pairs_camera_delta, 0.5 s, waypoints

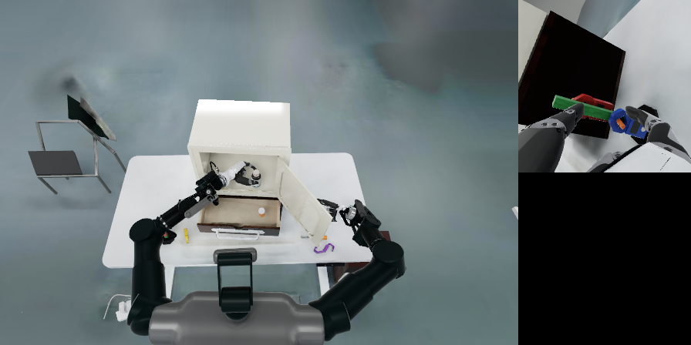R 269 130 1317, -77 -30 57, 48 33 81, 42, tips 10 107 204, 8 175 212, -5 121 139, -23 127 137, -41 133 146. L -12 16 1207, 86 28 43, -3 -81 58, 53, tips 4 99 200, 5 178 205, 14 120 137, 31 123 129, 49 129 136. Camera 1267, 1 -57 -82

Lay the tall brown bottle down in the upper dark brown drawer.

R: position x=+0 y=+0 z=+0 grip=+3 thumb thumb_x=+0 thumb_y=+0 thumb_z=+0 index index_x=+0 index_y=-1 index_z=+0 | L: position x=-2 y=+3 z=+5 rotation rx=+0.4 ry=-0.5 rz=+0.0 grip=-53 thumb thumb_x=+0 thumb_y=+8 thumb_z=+0 index index_x=+1 index_y=-9 index_z=+0
